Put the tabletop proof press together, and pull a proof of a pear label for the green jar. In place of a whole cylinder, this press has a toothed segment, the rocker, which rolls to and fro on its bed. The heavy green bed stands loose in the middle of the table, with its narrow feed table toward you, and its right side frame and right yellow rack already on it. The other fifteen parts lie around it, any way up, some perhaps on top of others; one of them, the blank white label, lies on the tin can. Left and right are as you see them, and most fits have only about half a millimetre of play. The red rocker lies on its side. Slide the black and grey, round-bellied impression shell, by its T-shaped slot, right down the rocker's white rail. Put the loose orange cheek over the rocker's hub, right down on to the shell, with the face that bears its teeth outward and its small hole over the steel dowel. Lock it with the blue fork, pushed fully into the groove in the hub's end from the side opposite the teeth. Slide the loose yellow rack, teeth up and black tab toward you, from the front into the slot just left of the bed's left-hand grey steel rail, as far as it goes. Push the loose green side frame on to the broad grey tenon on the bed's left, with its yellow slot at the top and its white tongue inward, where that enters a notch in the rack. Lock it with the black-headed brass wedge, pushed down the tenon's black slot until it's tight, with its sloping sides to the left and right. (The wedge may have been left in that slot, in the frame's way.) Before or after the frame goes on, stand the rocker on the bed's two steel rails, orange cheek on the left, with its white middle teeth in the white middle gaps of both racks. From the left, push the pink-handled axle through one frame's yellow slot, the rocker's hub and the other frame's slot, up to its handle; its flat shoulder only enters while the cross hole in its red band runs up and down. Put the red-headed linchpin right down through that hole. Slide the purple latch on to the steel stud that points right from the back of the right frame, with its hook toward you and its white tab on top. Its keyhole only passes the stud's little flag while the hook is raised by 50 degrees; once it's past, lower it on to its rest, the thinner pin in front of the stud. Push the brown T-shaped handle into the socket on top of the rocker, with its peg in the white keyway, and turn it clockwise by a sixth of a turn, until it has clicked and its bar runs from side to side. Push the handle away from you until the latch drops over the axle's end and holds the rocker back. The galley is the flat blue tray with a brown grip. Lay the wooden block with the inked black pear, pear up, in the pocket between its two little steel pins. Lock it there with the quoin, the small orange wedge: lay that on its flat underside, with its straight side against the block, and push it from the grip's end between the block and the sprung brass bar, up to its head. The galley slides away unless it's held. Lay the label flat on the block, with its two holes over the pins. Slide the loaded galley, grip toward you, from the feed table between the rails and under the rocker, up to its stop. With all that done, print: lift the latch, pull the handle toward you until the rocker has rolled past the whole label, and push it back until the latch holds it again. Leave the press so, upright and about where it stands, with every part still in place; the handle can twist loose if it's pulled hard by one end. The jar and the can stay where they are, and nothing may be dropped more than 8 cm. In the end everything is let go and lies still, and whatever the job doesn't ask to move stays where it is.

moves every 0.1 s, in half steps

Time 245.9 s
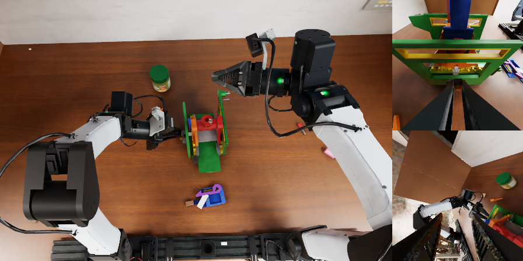C569 R511617322405521521528586542050 L488679311588546508510497401013

L512476512509504491490
L512476507507504492490
L511476508507504492490
L511476508507504492490
L512476507507504492490
L511476508507504492490
L511478508507504492490
L511478508507504492490
L510478506507504492490
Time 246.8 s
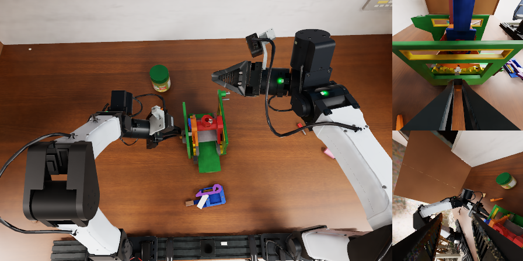C569 R511617322405521521528586542050 L488679312588546508510498401013

L511480504506504493490
L511482504506504493490
L511482504506504493490
L510482502506504493490
L510484502504504494490
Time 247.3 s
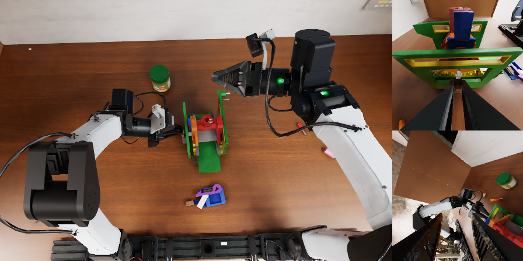C569 R511617322405521521528586542050 L491676312590542507507500400013

L502494499
L486510502500496504490
L484510503500494504490
L487510502498496505490
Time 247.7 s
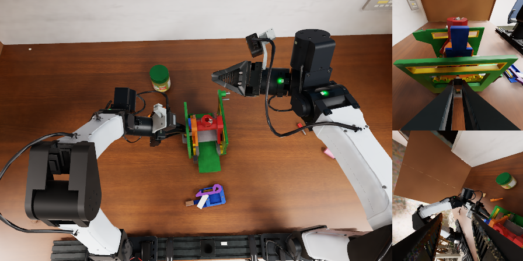C569 R511617322405521521528586542050 L492675312591541506506501400013

L488510499498496505490
L490510498498496505490
L490510498498496505490
L492510497
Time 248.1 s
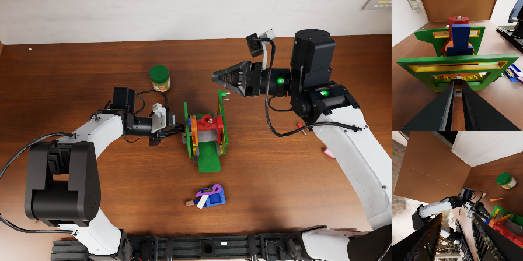C569 R511617322405521521528586542050 L491676312591541507507501400013

L494510496
L497508495
L498504496
hold
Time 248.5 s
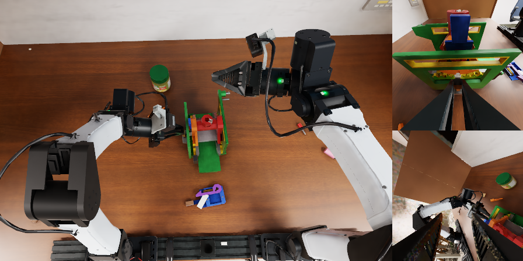C569 R511617322405521521528586542050 L491677312590543507508500400013

hold
L500496500
L500496500
L500496500
L500496500
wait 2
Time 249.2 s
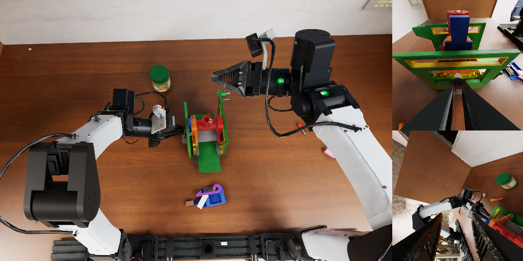C569 R511617322405521521528586542051 L490677312590543507508501400013

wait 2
L504500500
L507502501
L509504500
L511504499
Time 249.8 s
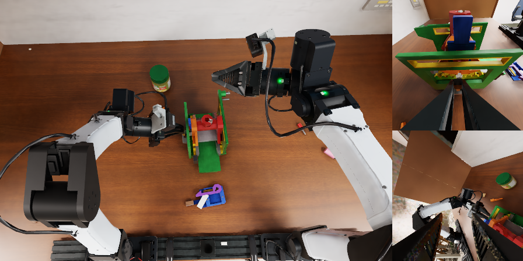C569 R511617322405521521528586542051 L491677313590543509509502400013

L512504497
L510504498
L507504497
L507504497
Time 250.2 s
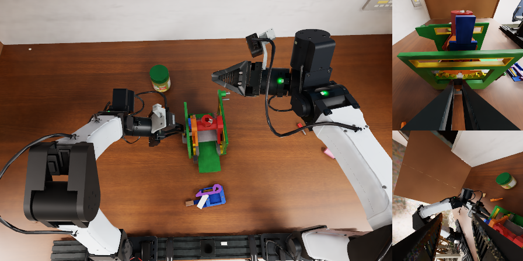C569 R511617322405521521528586542051 L491677313590543509509501400013

L507504497
L507504497
L507504497
L505504497
L504504498
L502504499
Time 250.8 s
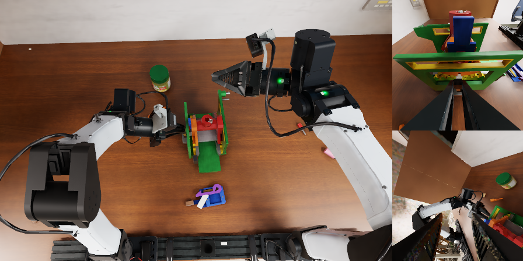C569 R511617322405521521528586542051 L491677313590543508509501400013

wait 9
L501504497497500499490
L505506496
L505506496
L503504496
hold
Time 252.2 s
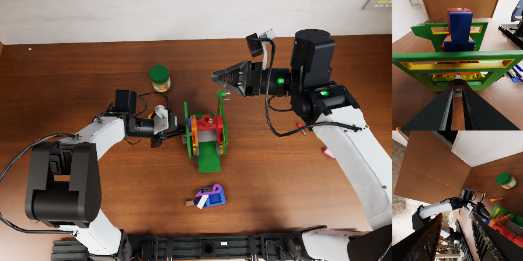C569 R511617322405521521528586542051 L492678312590543508509501400013

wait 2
L500504500
L499504498
L499508498
L499512498
L500514500
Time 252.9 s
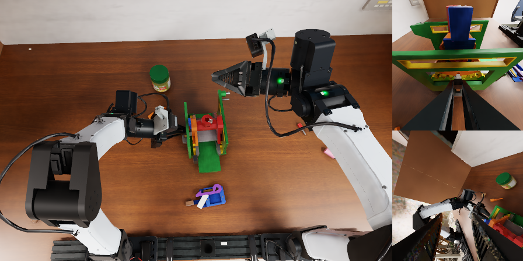C569 R511617322405521521528586542051 L492679312590543508509501400013

L500512500
L499508498
L499506498
L499504498
L499504498
L499504498
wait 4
L500506500
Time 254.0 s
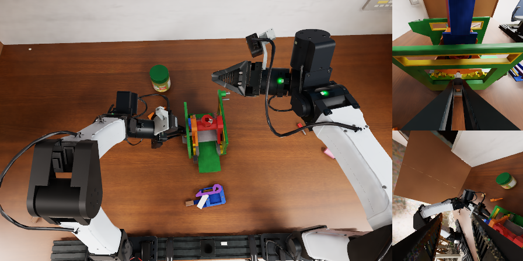C569 R511617322405521521528586542051 L492680312590543508509500400013

L500510500
L500514500
L500514500
L500512500
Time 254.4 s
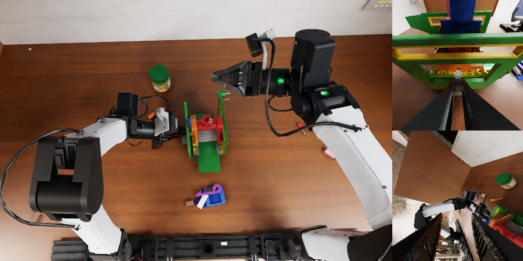C569 R511617322405521521528586542051 L492682312590543508509500400013

L502512499
L502514499
L500516500
L502516499
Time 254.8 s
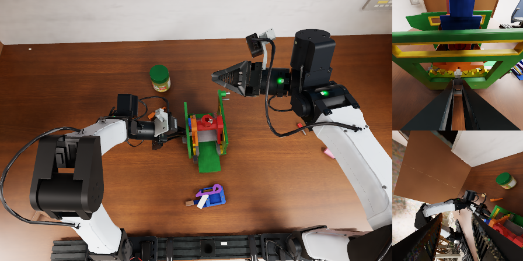C569 R511617322405521521528586542051 L492683312591541508509500400013

L502514499
L502510499
L502504499
L502504499
L502504499
L502504499
L502504499
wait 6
L501502502502500504518
L501502502502502504518
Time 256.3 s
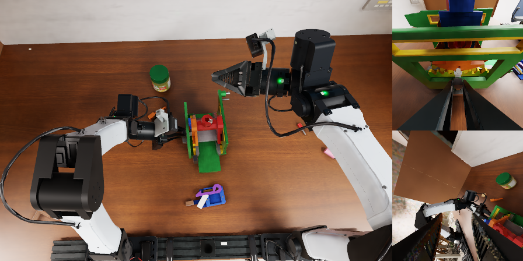C569 R511617322405521521528586542051 L492684312590543508508500400023

L501500502501500502514
L494490507
L494488507504500494500
L496488506504500494500
